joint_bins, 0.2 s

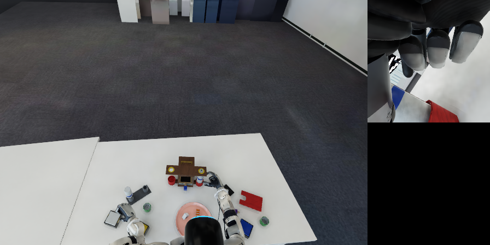R joints -25 -22 18 35 -4 3 1, 409 -95 76, 28 86 -42, -95 30 -2, 42, tips -15 -70 126, -15 -125 125, -1 -82 78, 13 -84 73, 29 -89 66. L joints -9 71 -73 -9 83 87 -42, 221 360 68, 12 57 -81, 93 23 30, 42, tips 18 62 135, 17 118 134, 20 80 82, 32 83 74, 44 86 63. Camera -127 66 1125, 68 -3 -73, -1 -100 3

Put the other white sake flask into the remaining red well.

128 128 128 128 128 128 128 139 128 128 128 128 128 128 128 128 128 128 128 128 128 128 128 135 118 128 155 151 129 151 136 128 128 128 128 128 128 128 128 128 128 128 128 128 128 128
